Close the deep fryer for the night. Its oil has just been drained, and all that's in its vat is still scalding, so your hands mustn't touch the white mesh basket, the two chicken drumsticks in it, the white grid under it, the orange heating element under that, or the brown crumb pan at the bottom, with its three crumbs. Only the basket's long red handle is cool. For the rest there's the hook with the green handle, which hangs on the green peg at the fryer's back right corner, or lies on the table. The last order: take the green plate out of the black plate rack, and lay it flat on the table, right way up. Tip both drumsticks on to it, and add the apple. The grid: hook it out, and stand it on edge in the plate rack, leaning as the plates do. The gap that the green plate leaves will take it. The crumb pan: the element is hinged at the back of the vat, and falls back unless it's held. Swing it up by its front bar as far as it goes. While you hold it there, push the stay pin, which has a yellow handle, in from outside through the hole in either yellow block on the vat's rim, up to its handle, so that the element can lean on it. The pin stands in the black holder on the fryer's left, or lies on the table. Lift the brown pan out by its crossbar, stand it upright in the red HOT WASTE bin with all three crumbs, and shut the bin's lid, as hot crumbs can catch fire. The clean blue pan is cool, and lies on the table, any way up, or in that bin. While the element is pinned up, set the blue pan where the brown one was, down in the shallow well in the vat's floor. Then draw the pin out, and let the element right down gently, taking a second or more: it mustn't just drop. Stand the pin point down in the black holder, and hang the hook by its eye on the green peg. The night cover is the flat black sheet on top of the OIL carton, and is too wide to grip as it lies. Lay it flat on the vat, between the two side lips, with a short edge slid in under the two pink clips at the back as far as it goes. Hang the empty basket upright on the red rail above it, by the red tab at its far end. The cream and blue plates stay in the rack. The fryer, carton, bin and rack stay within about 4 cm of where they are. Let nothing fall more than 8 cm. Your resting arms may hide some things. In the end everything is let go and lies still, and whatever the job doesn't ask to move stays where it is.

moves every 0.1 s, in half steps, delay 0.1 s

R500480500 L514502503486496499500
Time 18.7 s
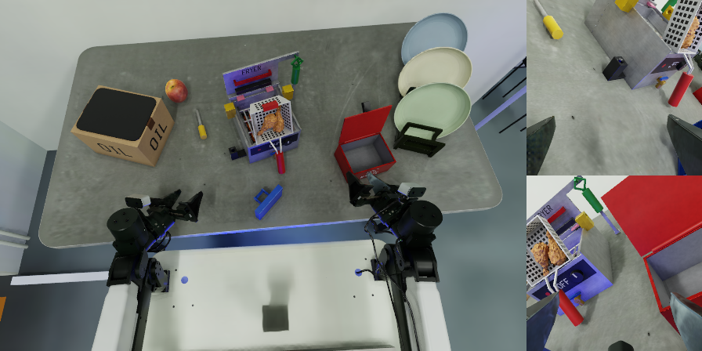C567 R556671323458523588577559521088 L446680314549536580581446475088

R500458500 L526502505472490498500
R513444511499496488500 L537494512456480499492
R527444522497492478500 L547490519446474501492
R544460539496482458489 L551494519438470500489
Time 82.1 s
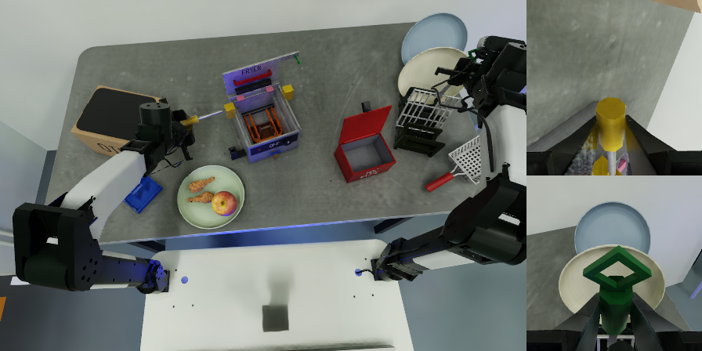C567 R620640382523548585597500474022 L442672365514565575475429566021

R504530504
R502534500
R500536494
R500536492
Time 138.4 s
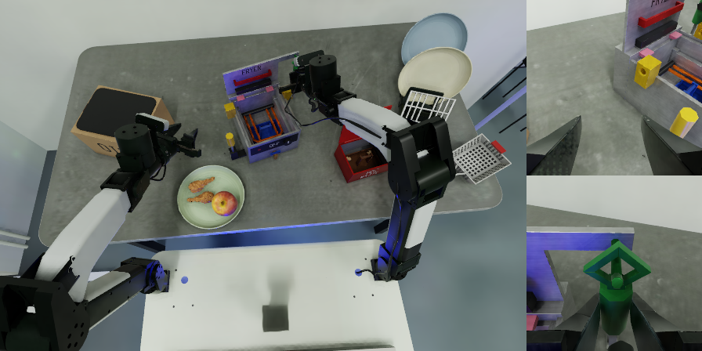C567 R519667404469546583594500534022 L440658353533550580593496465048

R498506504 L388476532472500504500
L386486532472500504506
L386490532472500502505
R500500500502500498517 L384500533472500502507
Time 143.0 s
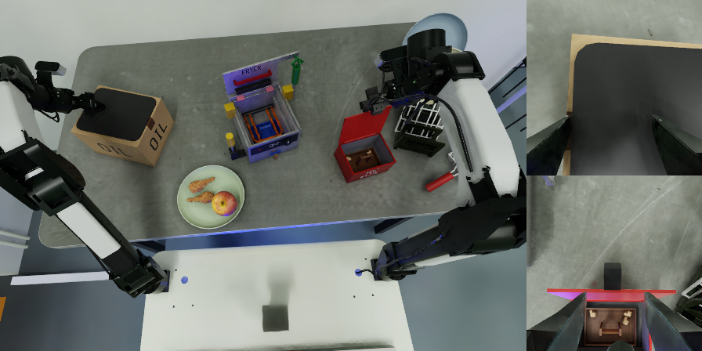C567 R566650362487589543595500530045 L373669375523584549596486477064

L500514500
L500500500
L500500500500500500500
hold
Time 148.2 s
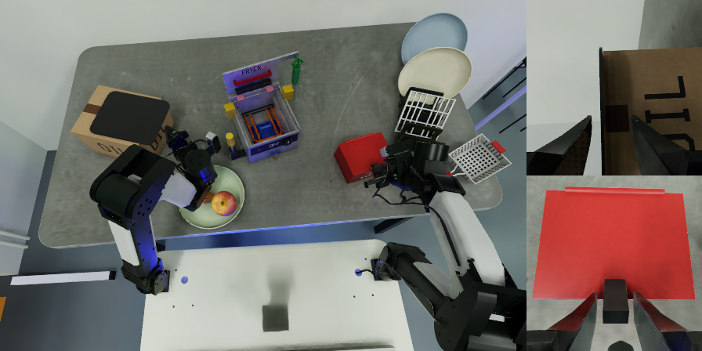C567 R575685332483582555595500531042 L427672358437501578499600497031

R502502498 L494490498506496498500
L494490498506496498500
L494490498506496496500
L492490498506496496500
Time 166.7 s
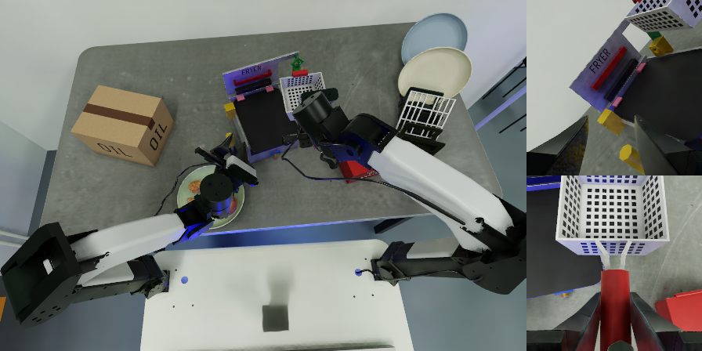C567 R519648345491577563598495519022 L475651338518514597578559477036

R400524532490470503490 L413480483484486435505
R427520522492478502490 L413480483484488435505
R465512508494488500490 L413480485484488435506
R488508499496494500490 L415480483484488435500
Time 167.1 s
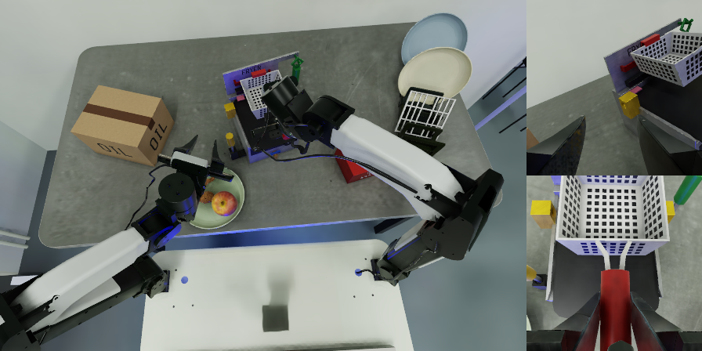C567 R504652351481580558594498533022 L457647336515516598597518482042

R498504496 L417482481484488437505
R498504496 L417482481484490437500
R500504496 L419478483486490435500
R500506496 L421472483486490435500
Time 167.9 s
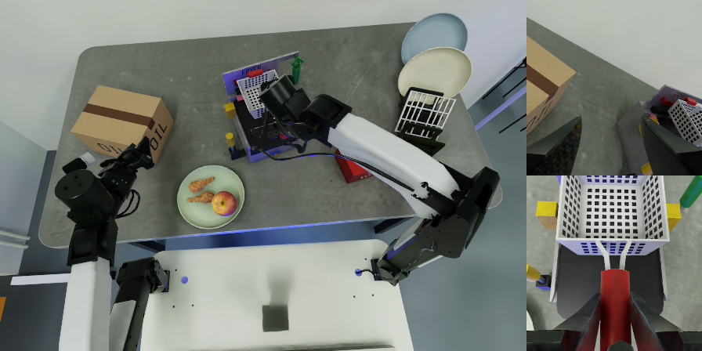C567 R504652351481580558594498534022 L423641330513527595578437507046

R500506496 L486482493501502484500
R500504498 L498484496
L502484498506502506500
L500484500506502506500
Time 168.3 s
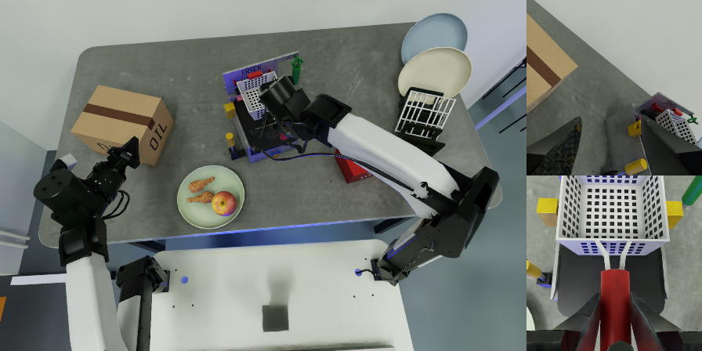C567 R503652351481580557594498534022 L421641329516527595571430508046

L500484500506500508500
L500486500506500508500
L498484500508500508500
L496484498508500508500
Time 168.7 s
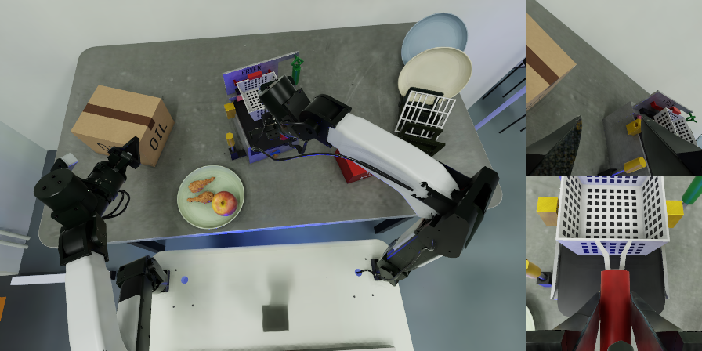C567 R503652350481580556594498534022 L421641330517528595571430508046

L498484500508500508500
L500484500508500508500
L500484500508500508500
L498486500506500508500
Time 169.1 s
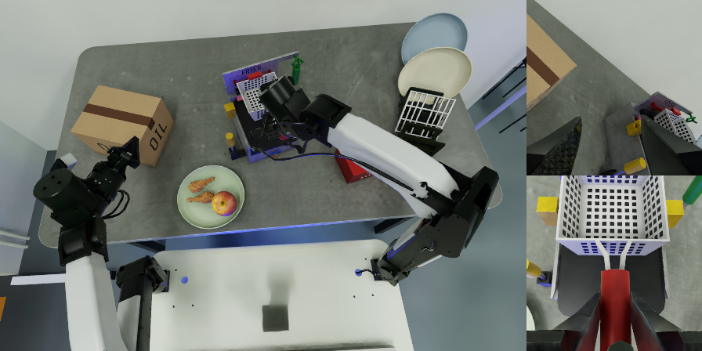C567 R503653350481580556594498534022 L421641330517527595571430508046

L498486498506500508500
L498486498506500508500
L496484500508500508500
L498484500508500508500
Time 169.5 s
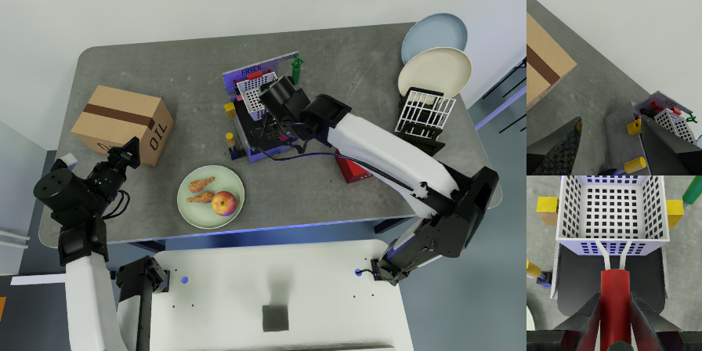C567 R503653350481580556594498534022 L421641329517528595571430508046

L500484500508500508500
L500484500508500508500
L498484500508500508500
L498484500508500508500
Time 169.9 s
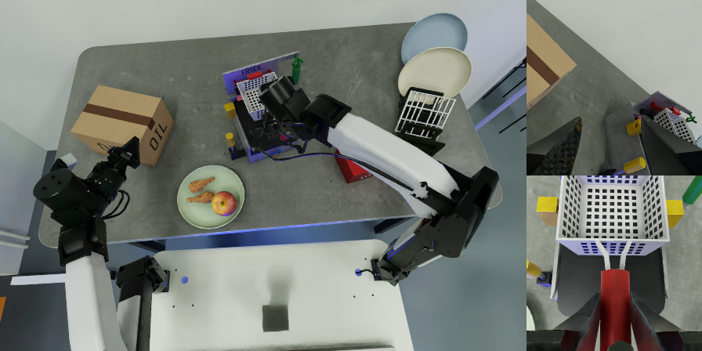C567 R503653350481580556594498534022 L421641330517528595571430508046

L498484500508500508500
L498484500508500508500
L498486500506500508500
L496486500506500508500
L498486500506500508500
L498484498508500508500
L500484498508500508500
L500484498508500508500
L498486500506500508500
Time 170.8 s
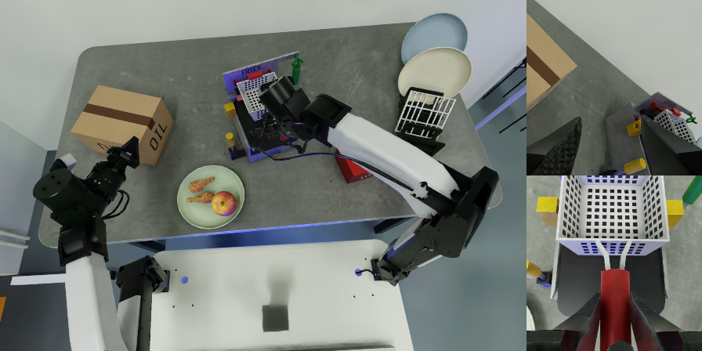C567 R503653350481580556594498534022 L421641329517527595571430508046

L498486500506500508500
L498486500506500508500
L498484500508500508500
L498484500508500508500
R498502506 L498484500508500508500
R497502512 L498484500508500508500
R495504514498500500490 L498484500508500508500
R495502512 L498490500506500508500
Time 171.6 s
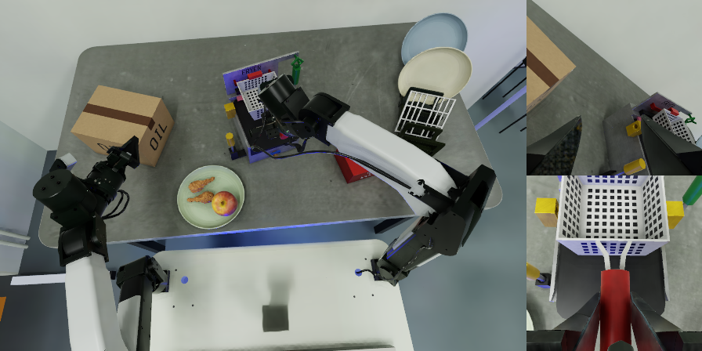C567 R503653352481581556594498534022 L421640329517526595572431506046

R495502510 L498494500
R495502512 L500496500
R495502510
R498506506
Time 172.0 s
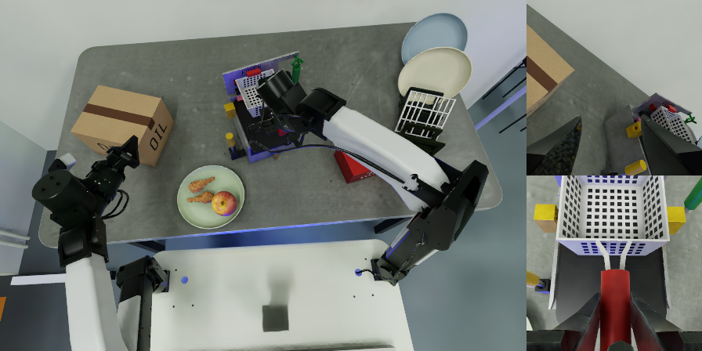C567 R502653354481581556594499534022 L421639329517526595573432506046

R498510504
R498514504
R498518502502500502490
R498516502
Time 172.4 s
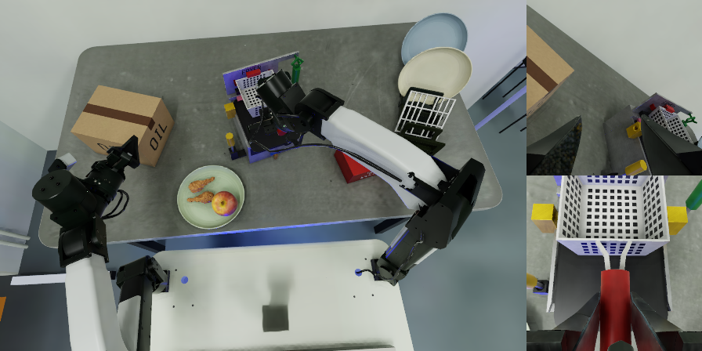C567 R502656355481581556594498534022 L421639329516525595573432505046

R498510502
R498508502504500502490
R500508500
R500510502504500502490
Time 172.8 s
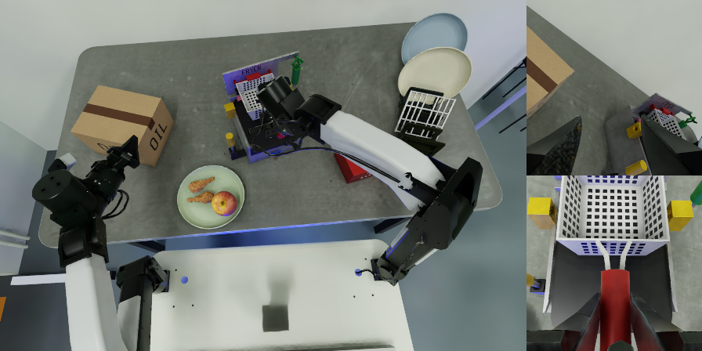C567 R502658355481581556594499534022 L421639329516525595573432505046

R500510502
R498510502504500502490
R498508502
R498504502
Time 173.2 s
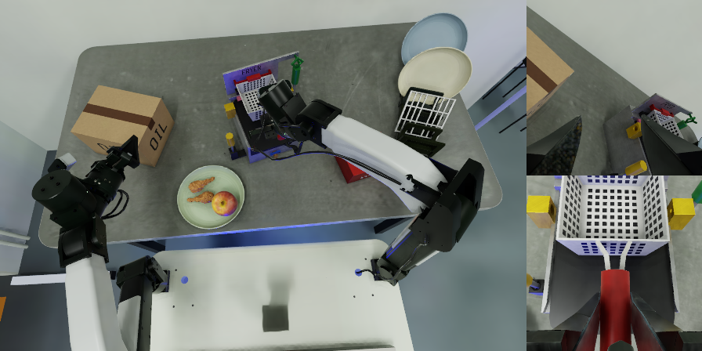C567 R502660355480580557594499534022 L421639329516525595573432505046

R498504502
R498504502
R498504502
R498504502
R498504502
R498504502
R498502502
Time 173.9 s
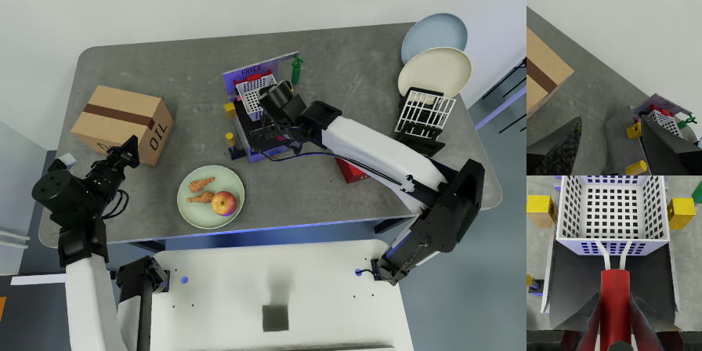C567 R502660354480579558594499534022 L421639329516525595573432505046

R498502502500500500529
R498502502500500500529
R500504502500500500523
R504504498498500498505
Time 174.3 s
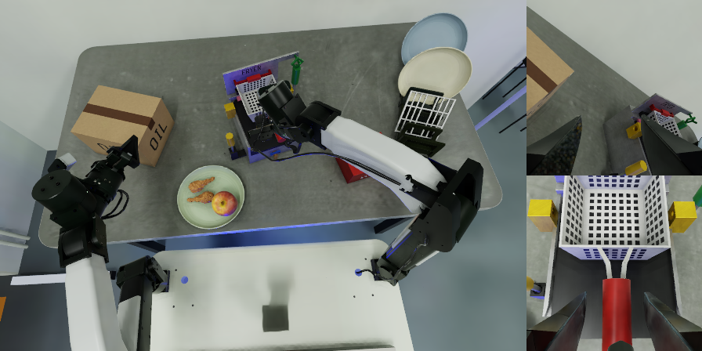C567 R501659355479578559594500534049 L421639329516525595573432505046

R504504496
R504506494
R504506494
R509496486
R511486479
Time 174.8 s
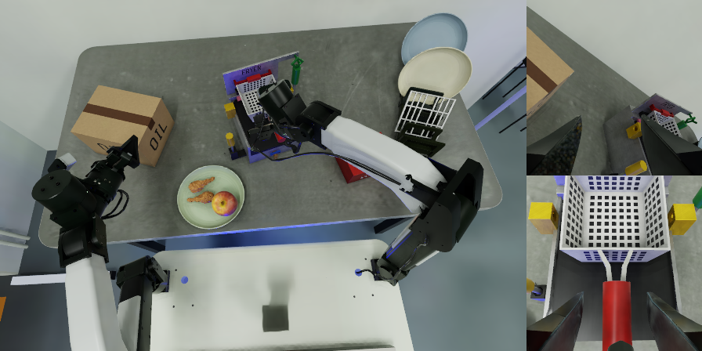C567 R501659355479578559594500534049 L421639329516525595573432505046

R516464465
R518450457
R523438449
R525434445
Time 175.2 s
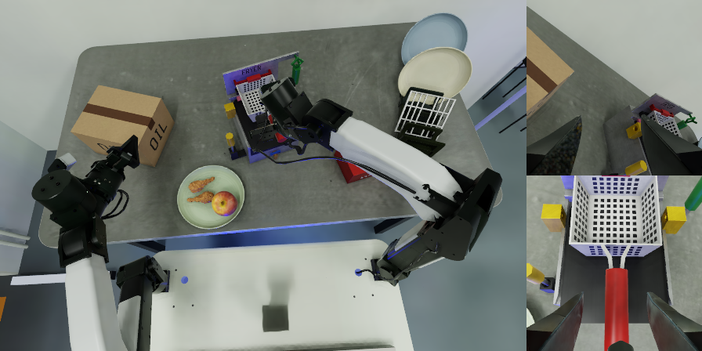C567 R503651350478578559594500535049 L421639329516525595573432505046

R523446453496502496500
R522460461496502496500
R517486475494500494500
R511498487494500496500
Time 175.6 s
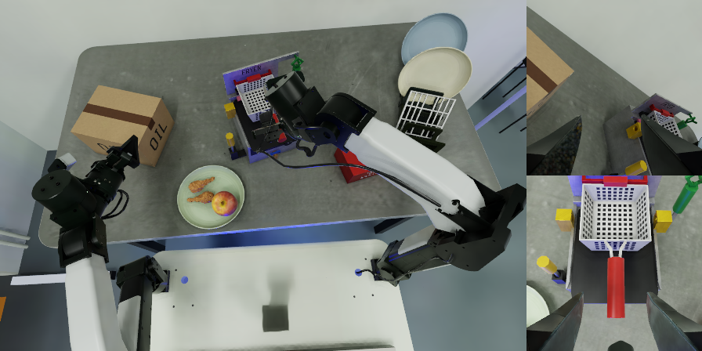C567 R506639343478577559594500535049 L421639329516525595573432505046

R508506492
R506508492
R506508492
R506508492
R506508492
R506506492
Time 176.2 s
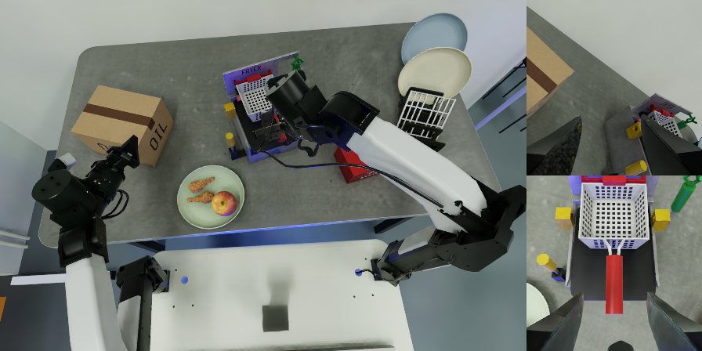C567 R506639343479578559594500535049 L421639329516525595573432505046

R504504494
R502502496
hold
hold
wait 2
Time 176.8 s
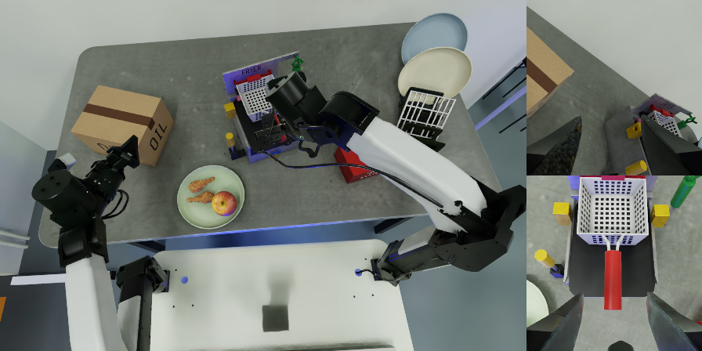C567 R506640342479579558594499535049 L421639329516525595573432505046

hold
hold
hold
hold
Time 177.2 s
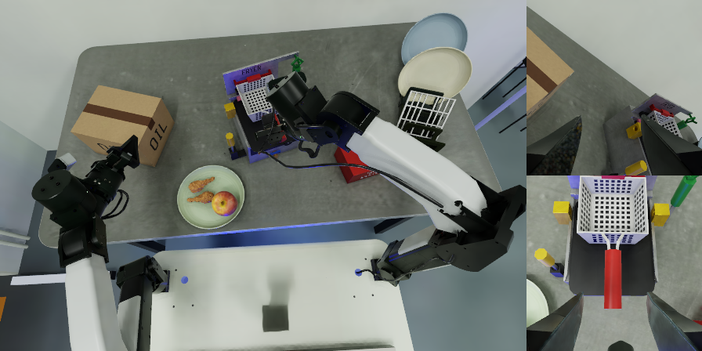C567 R507640342479579558594499535049 L421639329516525595573432505046

hold
hold
hold
hold
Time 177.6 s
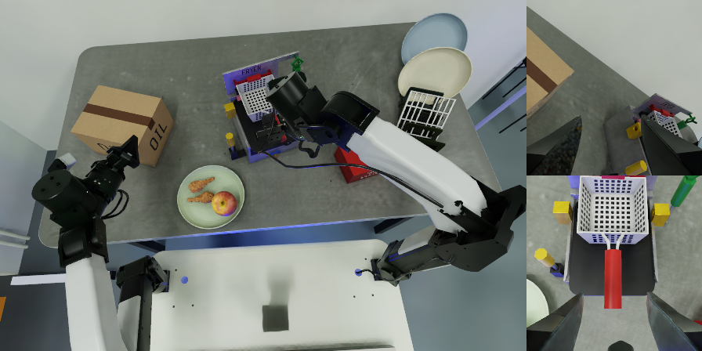C567 R507640342479579558594499535049 L421639329516525595573432505046

hold
hold
hold
hold
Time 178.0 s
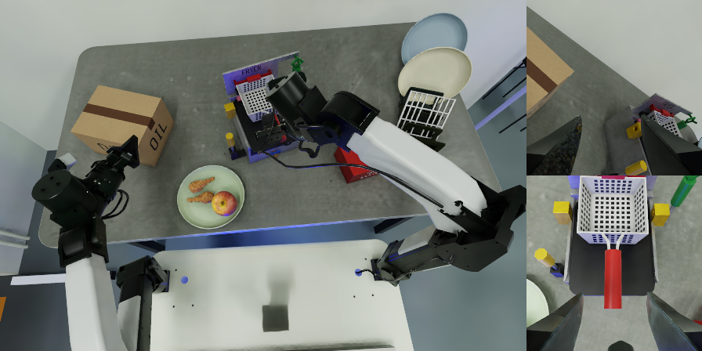C567 R507640342479579558594499535049 L421639329516525595573432505046

done
